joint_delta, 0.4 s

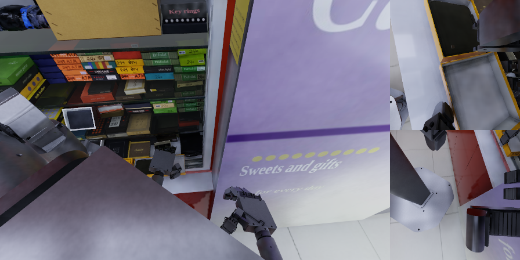R joints -104 101 -153 90 120 32 63, 287 46 167, -38 34 -86, -92 -8 38, 121, tips -60 -29 152, -101 -167 146, -76 -187 143, -6 -90 63. L joints -96 -74 -27 64 73 -80 68, 365 412 54, -1 -3 -100, 60 80 -4, 94, tips -58 64 140, -88 181 129, -56 190 129, -11 105 33. Torso joints 235. Base. Head 34 49. Camera 49 36 879, 54 37 -75, 57 -82 0

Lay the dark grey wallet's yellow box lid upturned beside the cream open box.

R500500500500500500500503t500499500m500500500r500500500 L497503497501488512503494t500500500i500500500m500500500r500500500 B500500500 E499500
